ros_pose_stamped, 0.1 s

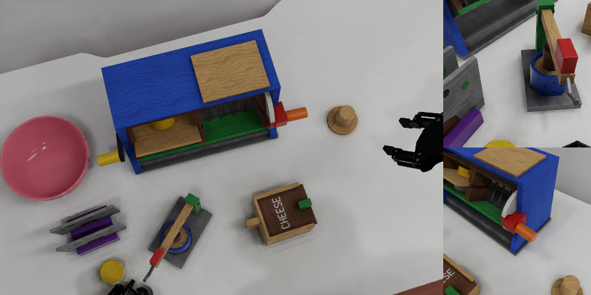R 340 -269 172, 52 43 -74, 64 -77 0, 47. L 244 183 17, 47 -51 -72, -73 -68 0, 47. Camera 179 64 947, 28 -9 -96, -30 -95 0
right_pose: {position: {x: 0.3397, y: -0.2693, z: 0.1718}, orientation: {x: -0.876, y: -0.319, z: -0.340, w: 0.123}}
right_gripper: {position: 0.0475}
left_pose: {position: {x: 0.2435, y: 0.1830, z: 0.0170}, orientation: {x: 0.849, y: -0.371, z: 0.344, w: 0.152}}
left_gripper: {position: 0.0472}

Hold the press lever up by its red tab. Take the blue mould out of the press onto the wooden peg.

right_pose: {position: {x: 0.3397, y: -0.2693, z: 0.1718}, orientation: {x: -0.876, y: -0.318, z: -0.340, w: 0.123}}
right_gripper: {position: 0.0474}
left_pose: {position: {x: 0.2433, y: 0.1829, z: 0.0171}, orientation: {x: 0.849, y: -0.371, z: 0.343, w: 0.153}}
left_gripper: {position: 0.0475}
